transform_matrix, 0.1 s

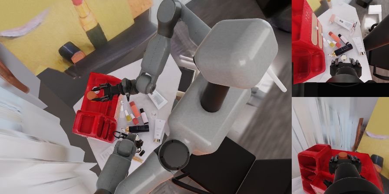R 493 177 225, 69 63 -34, 67 -74 0, 47. L 191 212 56, 9 -33 -94, -96 -27 0, 60. Camera 59 294 1422, 16 -22 -96, -81 -59 0
right matrix: 0.254 0.674 0.694 0.493 0.231 -0.739 0.633 0.177 0.939 0.000 -0.343 0.225; gripper: 0.047
left matrix: 0.248 -0.964 0.094 0.191 -0.907 -0.265 -0.328 0.212 0.341 -0.004 -0.940 0.056; gripper: 0.060

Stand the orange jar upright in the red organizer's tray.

right matrix: 0.255 0.674 0.694 0.492 0.230 -0.739 0.633 0.177 0.939 -0.002 -0.343 0.212; gripper: 0.003
left matrix: 0.247 -0.964 0.094 0.192 -0.907 -0.264 -0.327 0.208 0.340 -0.004 -0.940 0.045; gripper: 0.059
